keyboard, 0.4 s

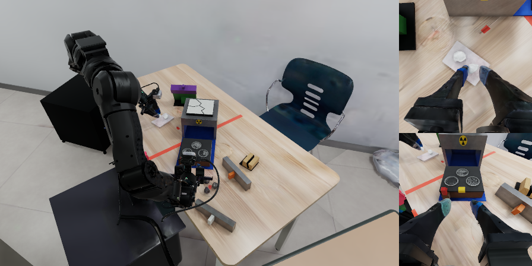R -31 739 616, 9 37 93, 100 0 -10, 35. L -206 774 967, 58 81 -6, -11 0 -99, 20. Camera 825, 0 68 73, 100 0 0

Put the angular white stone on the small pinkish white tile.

L> f21 s1 x20
